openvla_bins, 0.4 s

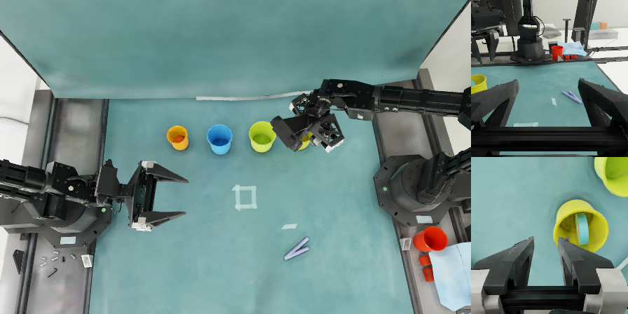R 198 -55 914, 2 38 92, -57 -76 33, 25. L -123 89 772, 100 3 -7, -5 93 -36, 66. Camera 976, -2 -37 -93

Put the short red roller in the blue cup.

150 206 91 135 151 155 114 128 127 128 128 128 128 255
